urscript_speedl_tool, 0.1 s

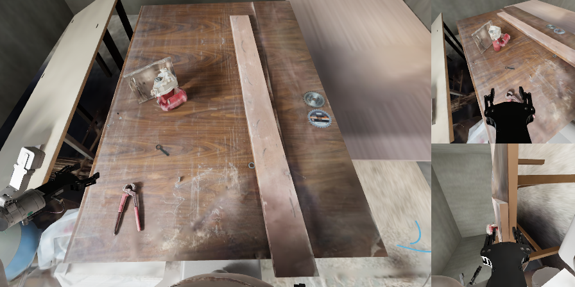R 264 815 -115, 7 17 98, -1 98 -17, 47. L -425 574 219, 30 60 74, 92 3 -40, 71. Camera 854, -2 88 48, 100 2 0

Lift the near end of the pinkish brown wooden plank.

speedl(in_tool([0.000, 0.000, 0.000, 0.00, 0.00, 0.00]), a=5) # right
rq_move(87) # right
speedl(in_tool([0.000, 0.000, 0.000, 0.00, 0.00, 0.00]), a=5) # left
rq_move(0) # left
